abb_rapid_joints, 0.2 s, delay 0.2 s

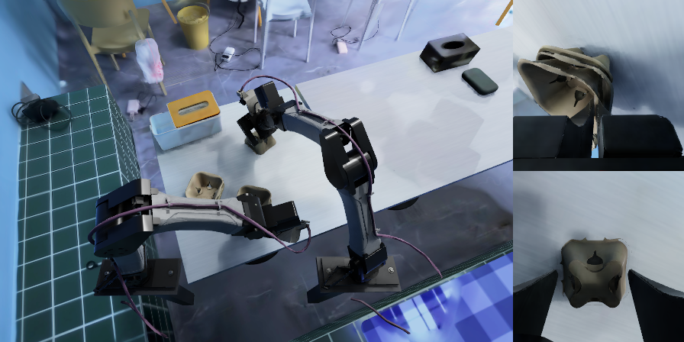R joints 29 129 98 -23 -7 -11, 466 -30 42, 46 39 -80, 67 -74 2, 87. L joints -78 104 68 -41 -22 28, 151 -4 63, 42 -12 -90, -88 20 -44, 2. Camera -142 -7 858, 49 -2 -87, -1 -100 1
T_ROB_R: MoveAbsJ [29.4,128.8,97.8,-22.7,-6.8,-10.5], vmax, fine, tool0;
T_ROB_R: g_MoveTo 86.5;
T_ROB_L: MoveAbsJ [-77.8,103.7,68.2,-41.2,-22.4,28.1], vmax, fine, tool0;
T_ROB_L: g_MoveTo 1.8;

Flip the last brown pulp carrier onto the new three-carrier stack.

T_ROB_R: MoveAbsJ [29.0,128.9,96.5,-22.9,-7.5,-9.7], vmax, fine, tool0;
T_ROB_R: g_MoveTo 87.0;
T_ROB_L: g_MoveTo 0.0;
